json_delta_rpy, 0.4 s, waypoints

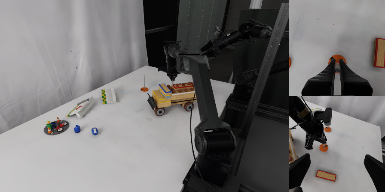R 228 -267 256, 80 22 -55, 33 -94 11, 100. L 356 -178 104, 13 -48 -87, -96 -27 1, 7. Camera -47 715 497, 50 -73 -47, -83 -56 0

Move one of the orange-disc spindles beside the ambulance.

{"right": {"position": {"x": 0.0, "y": 0.1, "z": 0.1}}, "left": {"position": {"x": -2.0, "y": -6.7, "z": -4.3}, "rotation": {"roll": -1.3, "pitch": -0.9, "yaw": -1.0}, "grip": 0.00}}
